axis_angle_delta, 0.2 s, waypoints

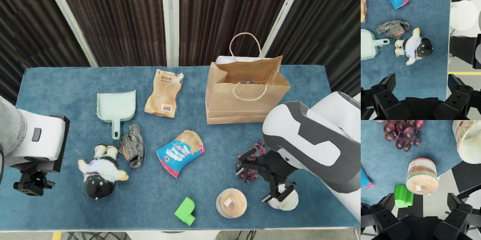R 320 -214 140, -38 42 -82, -73 -68 -1, 85. L 330 248 317, 0 0 -100, -100 0 0, 85. Camera 213 -29 866, 38 2 -93, 3 -100 -1

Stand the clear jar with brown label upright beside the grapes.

right position: -0.6 0.0 0.5; rotation: -0.76 0.64 -0.11 0.6
